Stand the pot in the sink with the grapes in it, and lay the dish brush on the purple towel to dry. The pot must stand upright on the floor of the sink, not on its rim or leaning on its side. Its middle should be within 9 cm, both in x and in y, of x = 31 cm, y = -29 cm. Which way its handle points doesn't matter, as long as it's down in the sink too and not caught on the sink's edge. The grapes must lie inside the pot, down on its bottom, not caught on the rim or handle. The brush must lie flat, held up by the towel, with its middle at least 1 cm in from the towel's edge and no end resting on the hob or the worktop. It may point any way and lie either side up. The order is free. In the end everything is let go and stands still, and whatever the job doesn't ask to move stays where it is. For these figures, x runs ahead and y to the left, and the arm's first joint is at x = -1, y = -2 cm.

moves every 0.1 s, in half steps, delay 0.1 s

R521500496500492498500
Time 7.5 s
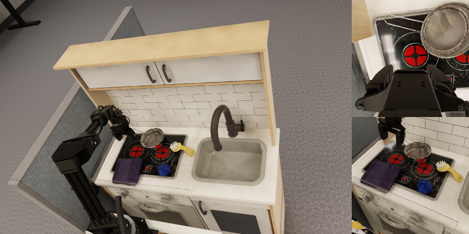C545 R390696420493600501408493538056

R537500490498486498500
R558504486498480498500
R573506485501476496500
R548506488500488498500
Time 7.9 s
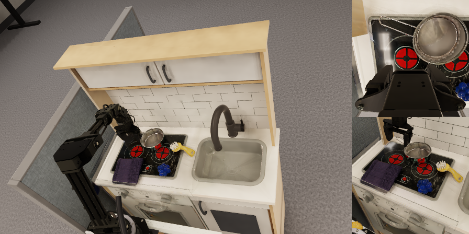C545 R397696420494600502403494524056

R548512488500488498500
R557518484498476498500
R550516484498484498500
R554518485498486498500
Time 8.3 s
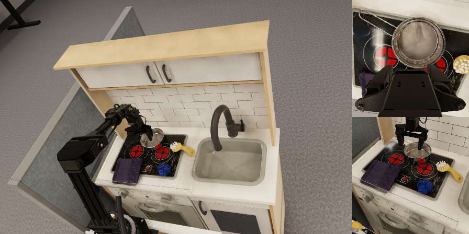C545 R408697419496600503401496509056

R563520483498476498500
R552516485498484498500
R550516486496488499500
R551516491496482499500
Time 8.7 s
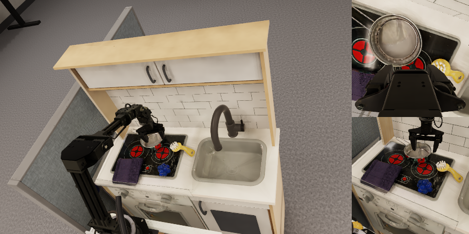C545 R418698417498600504400498495056

R553518491496484499500
R532512493498492500500
R522512492498494500500
R522512492498490500500
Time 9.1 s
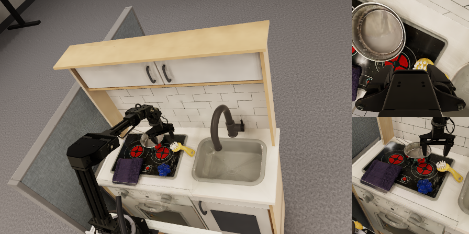C545 R426701416499600503401499484056

R524514493498492500500
R522512492498494500500
R516512493
R515510495498496500500
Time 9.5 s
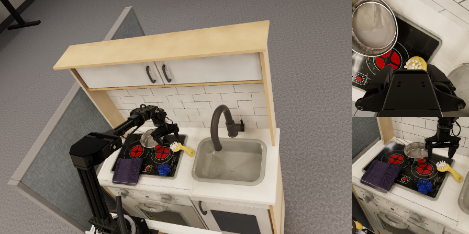C545 R430702415500600502403500478056

R513510495498494500500
R515510495498496500500
R511510496498496500500
R505508495
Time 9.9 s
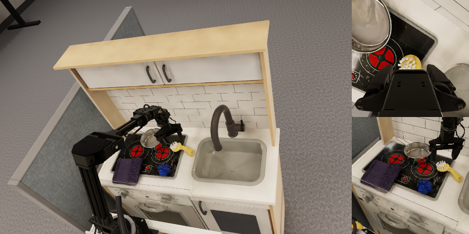C545 R433703414500600502404501474056

R500506498
R498506498
R498506498
R498506498
R498506498
hold
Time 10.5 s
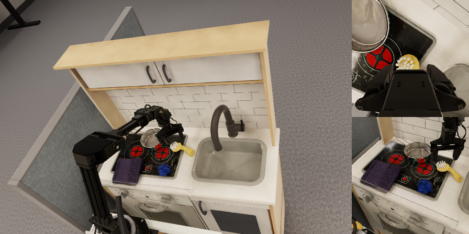C545 R434703414501600502404501473056

hold
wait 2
R499516496
R498530491
R494532489
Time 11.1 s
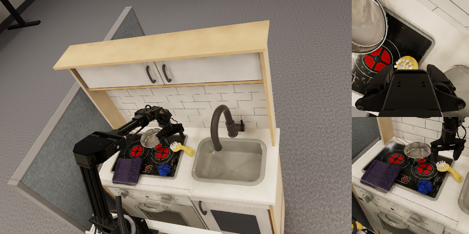C545 R434705415501600503404502473056

R496522491
R497518495
R498516498
R499518496
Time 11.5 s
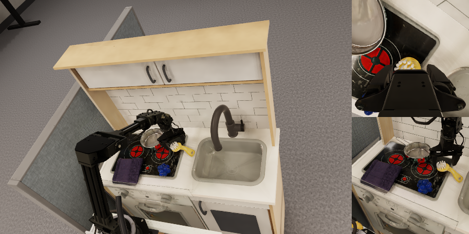C545 R434709414501600503404502473056

R498518498
R498518498
R497518497
R497512497
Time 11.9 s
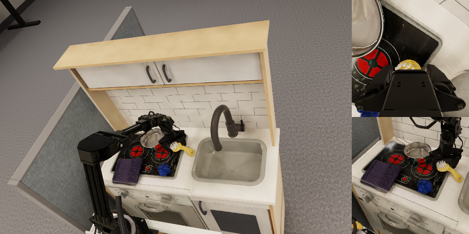C545 R434712414502600503404502473056

R498506498
hold
R498502500500500500494
R498500500500500502494
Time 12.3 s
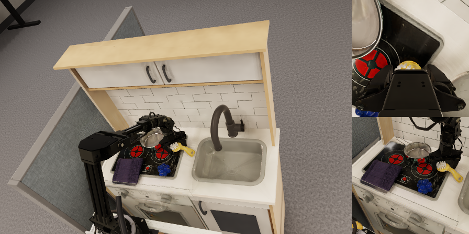C545 R434713414502600503404502473055

R498502498500500502487
R498502498500500502487
R498500498500500500487
R500500498500502500487
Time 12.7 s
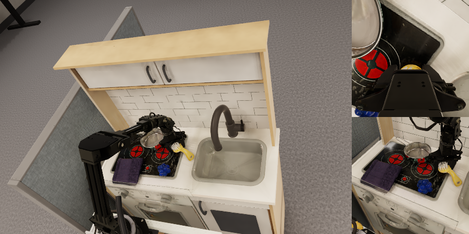C545 R434713414501600503404502473042

R500500498500500500494
R500500500500500500494
R498500500500500500494
R500500500500500500504
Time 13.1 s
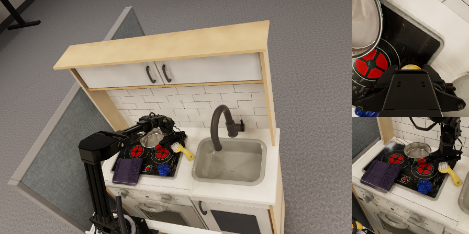C545 R434713414501600503404502473042

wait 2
R493470505
R486440507
R469432502
R456432497
R438442495
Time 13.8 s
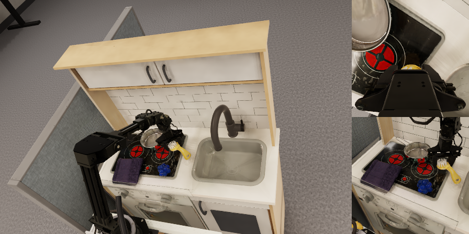C545 R431706412500600501403500474042

R427456488
R428462491
R426470492
R422478493
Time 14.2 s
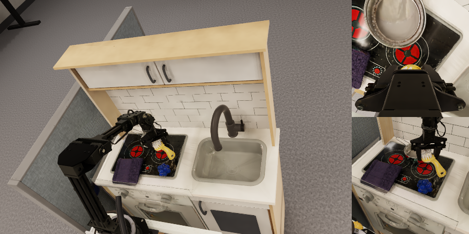C545 R419700409500600501403500475042

R418482493
R443484498
R444490496
R435496488
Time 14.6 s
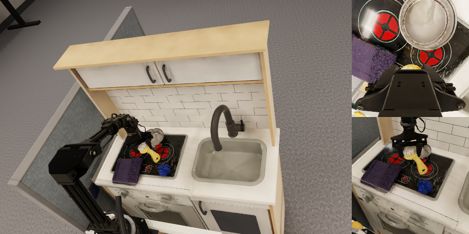C545 R407698407500600501403500475042

R421496487
R419500489504496499500
R419508489504496499500
R425512486502494500500
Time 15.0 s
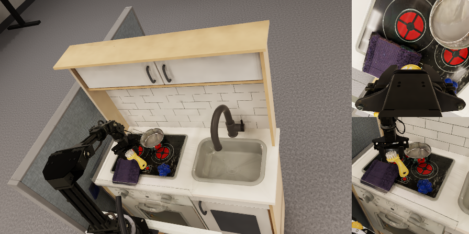C545 R393699404500600500403500476042

R450504493502492500500
R464512496
R468520497
R467524493
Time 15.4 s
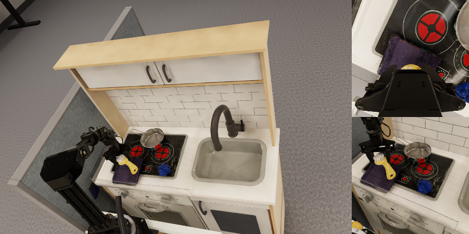C545 R385702402500600501403500474042

R471518494
R477518495
R482514500
R488514499
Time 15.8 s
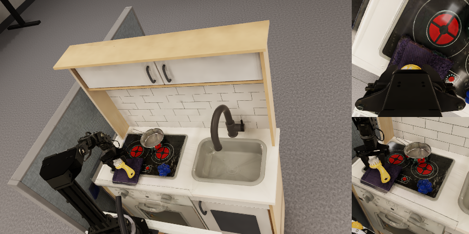C545 R381705401500600502404500474042

R490514500
R490516500
R490516500
R492510500
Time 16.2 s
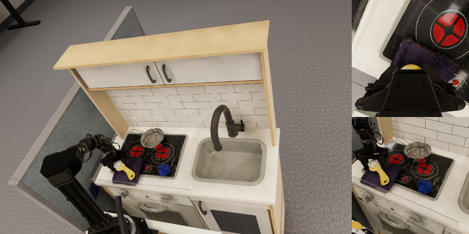C545 R380708401500600502404500473042

R493504503
R493502503
R493500503502500500515
R493498503502500500515
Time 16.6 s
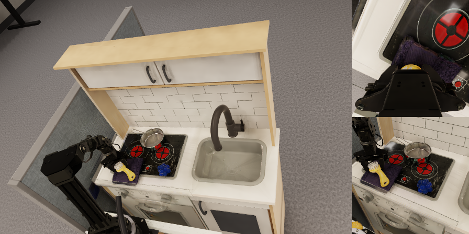C545 R379709401500600502404500473044

R493498503500498500510
R496500501
hold
hold
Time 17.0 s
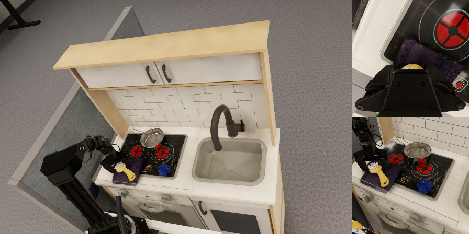C545 R379709401500600502404500473055

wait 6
R499470504
R498440508
R511436506
R523444505506500501500
R551462493
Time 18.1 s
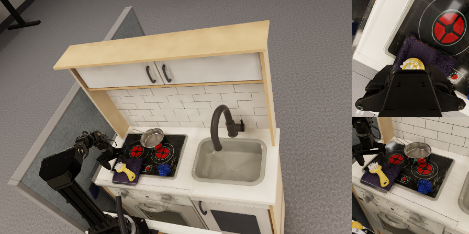C545 R379702400500600499404500473055

R568472488504500501500
R565478485
R567486484502502500500
R575492485
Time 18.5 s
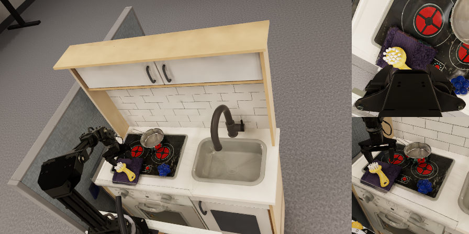C545 R389697399500600502404500470055

R579494484502502500500
R580502480502502500500
R580510478
R574514479500504500500
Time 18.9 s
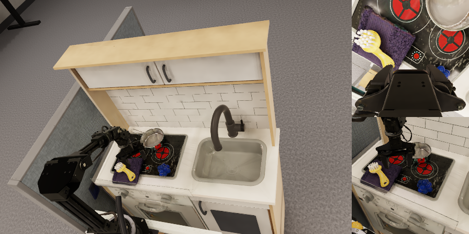C545 R403698395500600501406500467055

R552508487
R541508488500502498500
R539510490
R537512490
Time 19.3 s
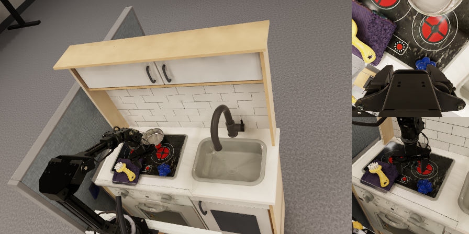C545 R413699393501600502405502467055

R531512488
R524510491
R522508494
R520508494500500500500
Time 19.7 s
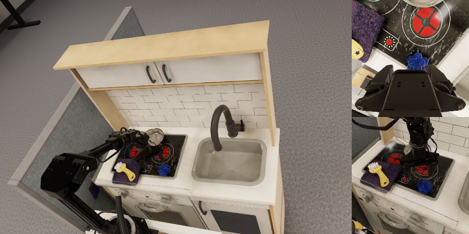C545 R417701392501600502405502468055

R520506494
R520506494
R517506496
R511504496
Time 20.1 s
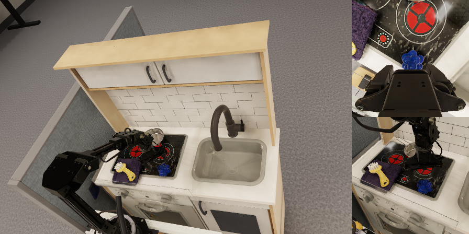C545 R420702391501600502405502467055

R507502497
R504500499
R505502497
R505502497
R504500499
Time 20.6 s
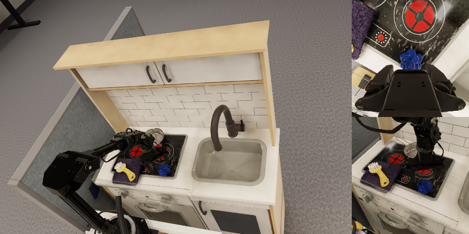C545 R421702391501600502405502468055

hold
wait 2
R500516500
R500528500
R499532496
